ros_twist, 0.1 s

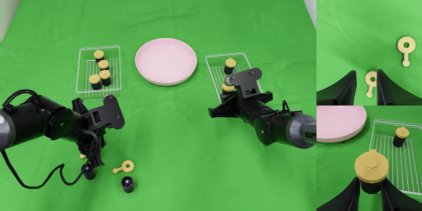R 472 -189 92, 78 24 -57, 34 -94 7, 26. L 323 134 96, 35 -19 -92, -87 -43 -24, 24. Camera 9 -25 688, 57 4 -82, 6 -100 0

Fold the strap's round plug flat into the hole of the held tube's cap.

right_twist: {linear: {x: 0.176, y: -0.038, z: 0.005}, angular: {x: 0.08, y: 0.26, z: -0.33}}
right_gripper: {position: 0.013}
left_twist: {linear: {x: 0.015, y: 0.020, z: -0.015}, angular: {x: -0.25, y: -0.32, z: 0.36}}
left_gripper: {position: 0.034}
